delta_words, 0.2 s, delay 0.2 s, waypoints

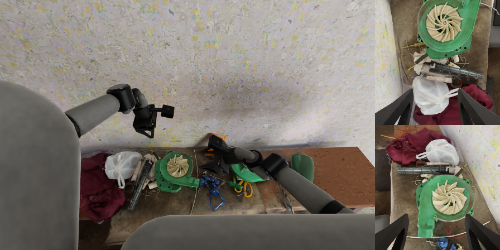R 57 595 386, -83 51 21, 20 -8 98, 64. L -141 536 478, 17 98 1, -1 1 -100, 50. Base. Camera 867, 0 73 69, 100 1 0

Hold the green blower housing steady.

R left 3 down 13 near 1 cw 1 L right 3 down 15 near 2 ccw 1 tipright 1 open 1 B500500500
